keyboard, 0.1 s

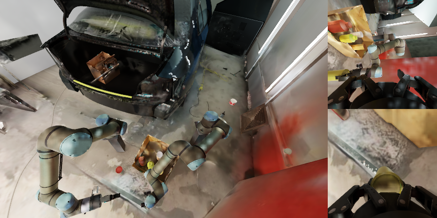R -77 1368 -2, -8 100 -4, 97 8 24, 81. L -263 1003 43, 96 14 25, 15 -99 -5, 87. Camera 1508, 3 77 63, 100 -4 0

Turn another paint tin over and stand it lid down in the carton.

R> a8 r5 s3 k1 q1 j3 x40
